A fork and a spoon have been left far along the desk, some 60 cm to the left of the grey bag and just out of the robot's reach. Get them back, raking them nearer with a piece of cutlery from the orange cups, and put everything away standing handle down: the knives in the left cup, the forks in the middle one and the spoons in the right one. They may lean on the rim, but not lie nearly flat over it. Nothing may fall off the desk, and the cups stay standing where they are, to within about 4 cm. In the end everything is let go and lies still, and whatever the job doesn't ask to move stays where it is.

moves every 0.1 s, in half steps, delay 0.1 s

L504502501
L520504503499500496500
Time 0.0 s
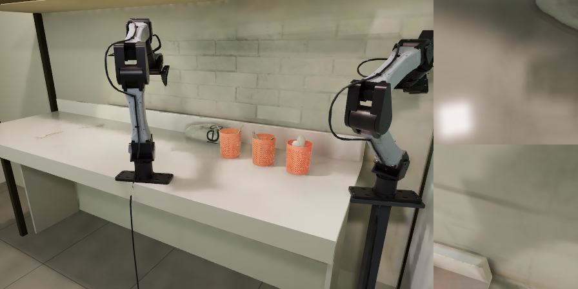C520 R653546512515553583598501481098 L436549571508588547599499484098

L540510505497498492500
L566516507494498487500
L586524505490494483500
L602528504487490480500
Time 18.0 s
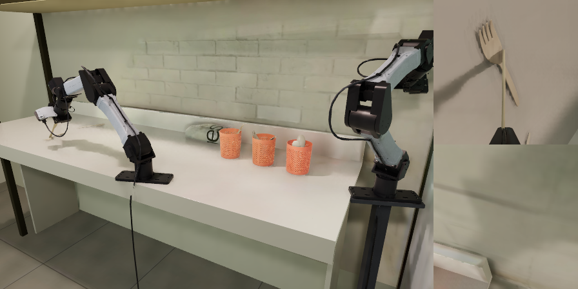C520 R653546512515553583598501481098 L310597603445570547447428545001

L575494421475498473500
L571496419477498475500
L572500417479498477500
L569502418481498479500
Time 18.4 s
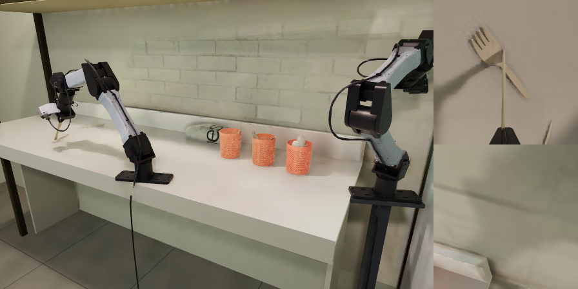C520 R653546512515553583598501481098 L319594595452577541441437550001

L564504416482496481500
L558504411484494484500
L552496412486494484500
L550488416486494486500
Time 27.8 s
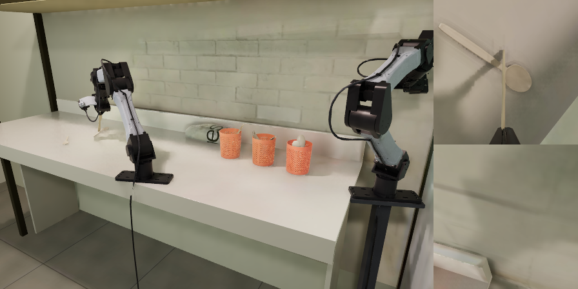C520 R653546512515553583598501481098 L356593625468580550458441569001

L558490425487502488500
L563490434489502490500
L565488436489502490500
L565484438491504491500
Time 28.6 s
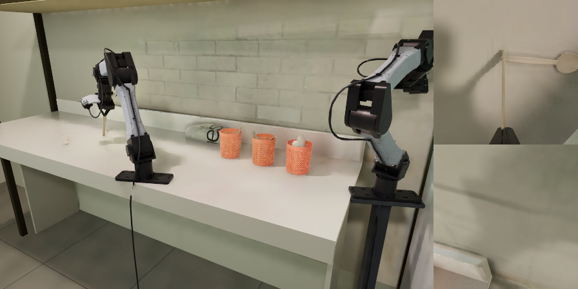C520 R653546512515553583598501481098 L366587610474587542455451574001

L457392446502486498500
L441398432501480496500
L449414441499482496500
L470452454495488493500
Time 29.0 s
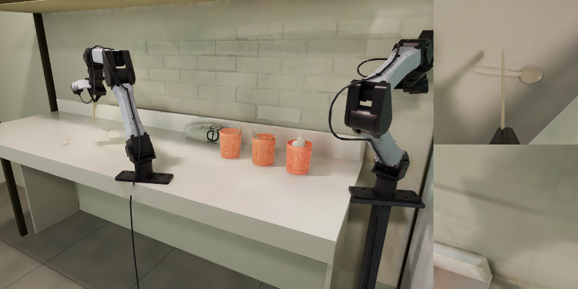C520 R653546512515553583598501481098 L355566603466583544450444566001

L498502469489496488500
L511522481489498488500
L515520492493502491500
L510508497497502494500
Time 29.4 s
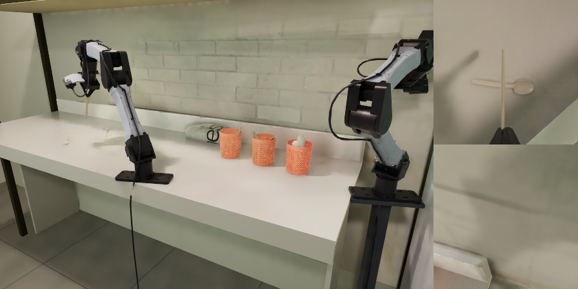C520 R653546512515553583598501481098 L353565600467586540447448567001

L508506499
L508504501
L508502501
L506502503
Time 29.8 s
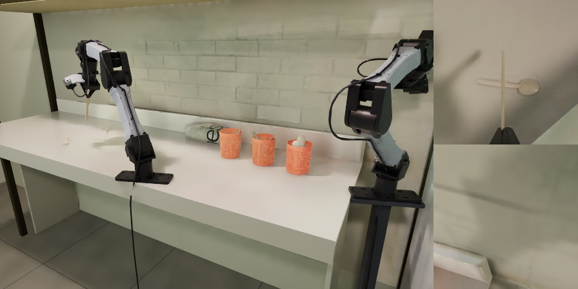C520 R653546512515553583598501481098 L354566599468587539446450568001

L506502503
L506502503
L506500503
L506502503
L506500503
L506500503
L506502503
L513510512
L521518521502506498500
L536536535502510498500
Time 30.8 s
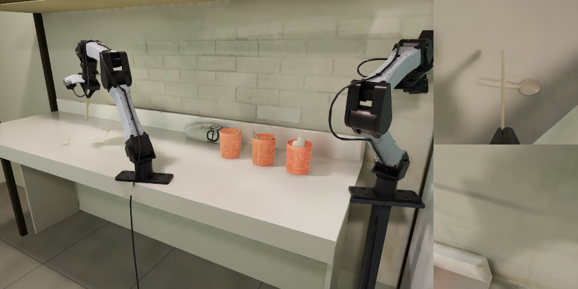C520 R653546512515553583598501481098 L354567599469587538446451568001

L548546547504514499500
L560536565508518501500
L561518573511516506500
L546496563515512506500
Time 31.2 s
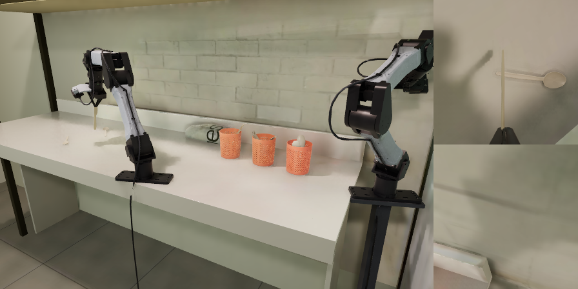C520 R653546512515553583598501481098 L362578606474589538451454574001

L543508556513510506500
L544526550510510503500
L537524537508506501500
L535526537508506501500
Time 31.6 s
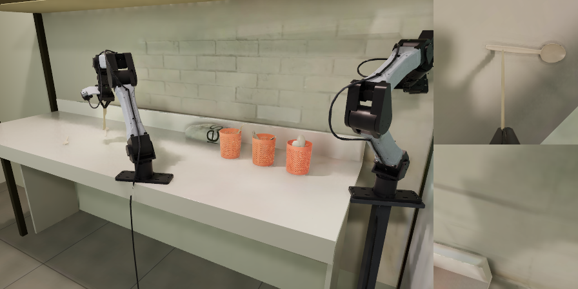C520 R653546512515553583598501481098 L367582613475588541456452576000

L535534539510506501500
L523550527508504501500
L510554515506502501500
L482538502508496501500
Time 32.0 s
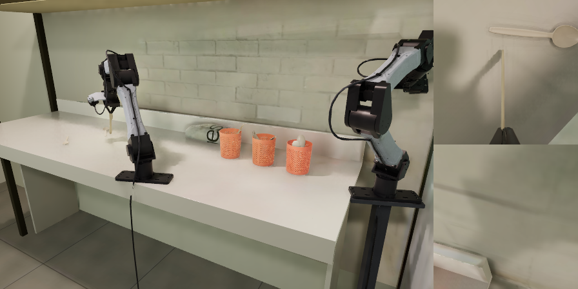C520 R653546512515553583598501481098 L372589617477587543459451577001

L465532489506490501500
L447522477502486498500
L430514468501482496500
L423514474501482496500
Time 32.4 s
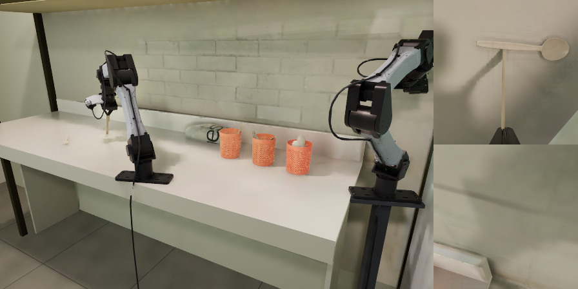C520 R653546512515553583598501481098 L366591617473584546458446573001

L421516485500484498500
L429516501502486498500
L434518511502488500500
L436520526506492503500
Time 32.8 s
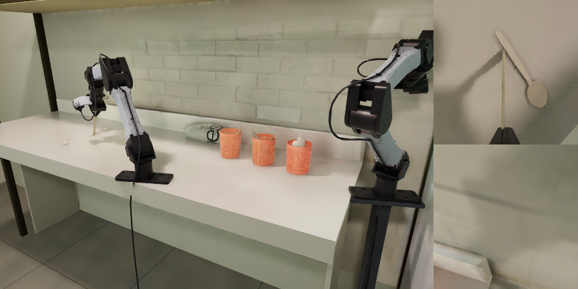C520 R653546512515553583598501481098 L351592616468583545452444568001

L434520538508492503500
L456518526506494501500
L468516540508498503500
L477514553511500506500
